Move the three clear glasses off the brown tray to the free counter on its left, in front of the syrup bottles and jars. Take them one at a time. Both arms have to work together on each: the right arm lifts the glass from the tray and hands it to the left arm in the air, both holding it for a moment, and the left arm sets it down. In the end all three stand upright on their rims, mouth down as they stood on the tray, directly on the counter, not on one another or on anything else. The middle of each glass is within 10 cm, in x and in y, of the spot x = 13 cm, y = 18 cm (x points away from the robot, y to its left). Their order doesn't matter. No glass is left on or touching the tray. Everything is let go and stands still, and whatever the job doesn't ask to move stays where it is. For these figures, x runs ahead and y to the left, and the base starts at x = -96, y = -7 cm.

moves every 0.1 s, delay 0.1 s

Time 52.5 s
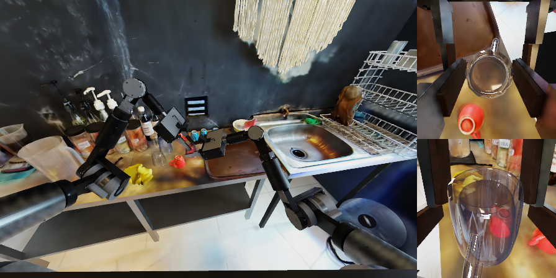C538 R476610369411542515517500599073e582633306 L480605369557582490483500401040e397601330 E500538

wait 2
R507497499 L491499502
R513494498 L483499503
R522489497 L471500507500495500490
R530485495 L461500512500491500490
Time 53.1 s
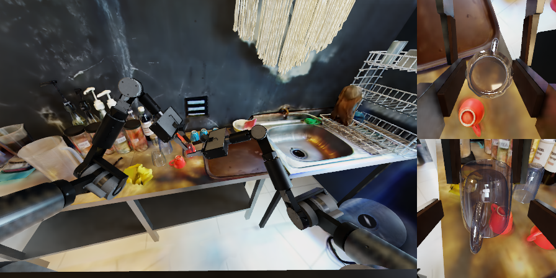C538 R481608369411542515517500599073e584633307 L475604370557582491485500401040e394601330 E500538

R537483495 L458500516500485500490
R541480494 L458500519500479500490
R537482495 L460500518500477500490
R532485496 L462500518500477500490
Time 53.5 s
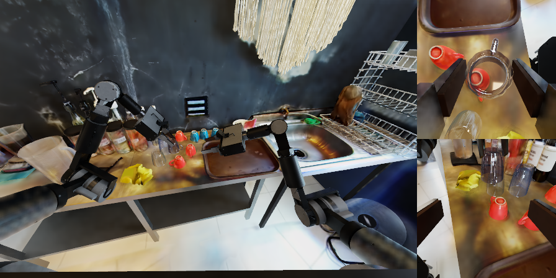C538 R497601366411542515517500599073e592634309 L456604377557582506511500401040e382606327 E500538

R522489497 L464500518500478500490
R514492499 L463500518500478500490
R507496499 L463500518500478500490
L463500518500478500490
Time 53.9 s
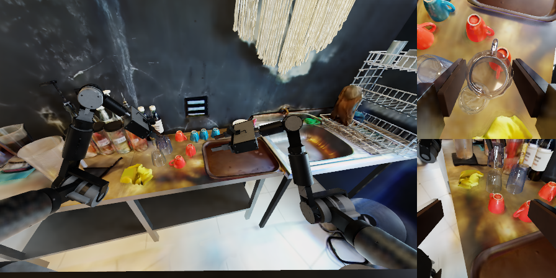C538 R505597364411542515517500599073e597633310 L440604385552582526545500411040e374610324 E500538

Re492501498 L463500517500478500490
Re491501497 L463500517500478500490
L465504517500478500490
L467507516499479500490
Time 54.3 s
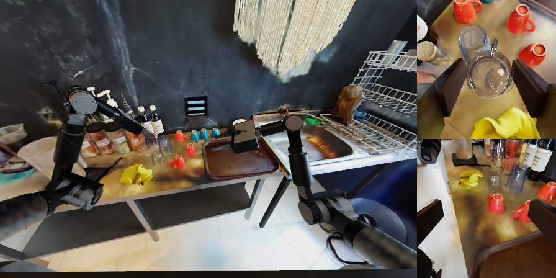C538 R505596364411542515517500599073e596633310 L423605393539582542573500432040e369613322 E500538

L472520513499482500490
L477531510500484500490
L487540505500489500490
L496546501500495500490
